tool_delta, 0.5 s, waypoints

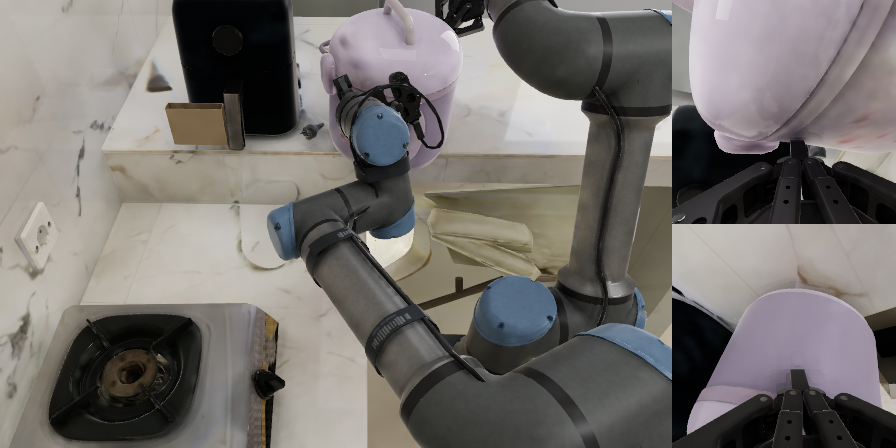R 217 564 1071, -58 74 -34, 72 26 -65, 0. L 21 576 855, -13 43 89, 39 85 -36, 0. Camera 761, 0 73 69, 100 0 0

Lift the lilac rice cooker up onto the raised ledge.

R513487495499498499501 L520498517501500500499
